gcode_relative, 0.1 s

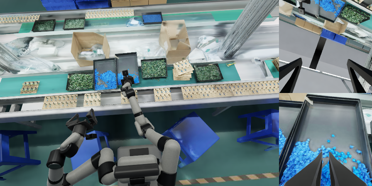R 692 53 61, 91 8 -41, 11 -99 6, 12. L 279 256 376, 92 1 -39, -14 94 -32, 89. Camera 38 -25 1090, 43 -2 -90, -7 -100 -2

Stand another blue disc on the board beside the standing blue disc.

T1 G91 G1 X1.8 Y3.7 Z-6.5 A0.6 B0.3 C-0.1 S13.1
T2 G91 G1 X0.0 Y0.0 Z0.0 A0.0 B0.0 C0.0 S89.3
